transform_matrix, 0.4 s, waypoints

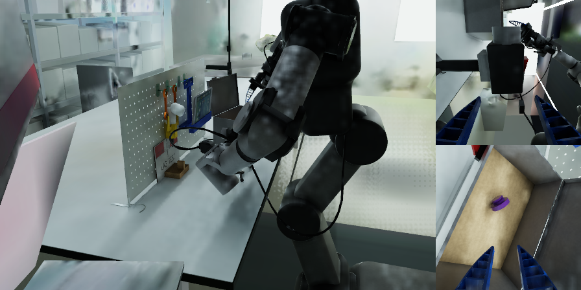R 299 -500 159, 45 31 -84, 83 21 52, 31. L 216 -5 155, -4 -100 1, 3 1 100, 72. Camera -49 1175 575, 27 -90 -34, -96 -29 0
right matrix: -0.341 0.826 0.448 0.299 0.925 0.212 0.315 -0.500 0.165 0.522 -0.837 0.159; gripper: 0.031
left matrix: 0.999 0.030 -0.037 0.216 -0.037 0.009 -0.999 -0.005 -0.030 0.999 0.011 0.155; gripper: 0.072

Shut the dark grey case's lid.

right matrix: -0.034 0.763 0.645 0.285 0.914 -0.237 0.329 -0.551 0.404 0.601 -0.689 0.231; gripper: 0.030
left matrix: 0.999 0.032 -0.037 0.216 -0.038 0.010 -0.999 -0.005 -0.031 0.999 0.011 0.155; gripper: 0.073
